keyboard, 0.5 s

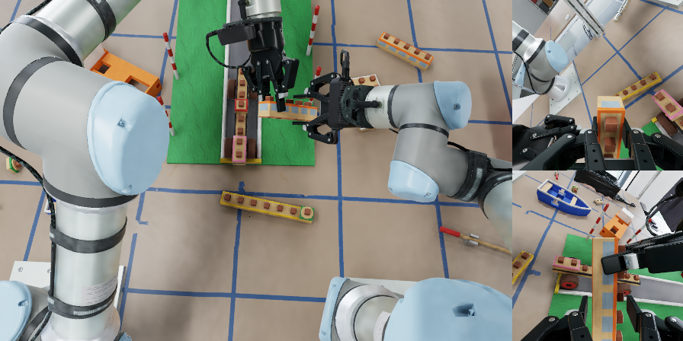R 98 703 438, -71 61 34, 3 -46 89, 53. L 46 683 434, 15 61 -78, -71 62 34, 32. Camera 900, 1 92 39, 100 -1 0

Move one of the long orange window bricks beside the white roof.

R> d17 r15 s8 L> x32
